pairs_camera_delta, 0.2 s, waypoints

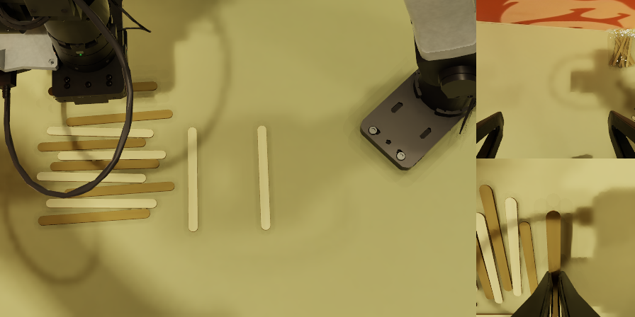R -141 -77 770, -2 32 95, -7 -94 32, 8. L -453 75 429, -33 -4 94, 71 -66 22, 98. Camera 737, 0 -33 -94

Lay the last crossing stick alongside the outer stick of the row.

R: position x=-5 y=+0 z=+0 rotation rx=-0.4 ry=+0.0 rz=+2.2 grip=-4 | L: position x=+0 y=+0 z=+0 rotation rx=+0.0 ry=+0.0 rz=+0.0
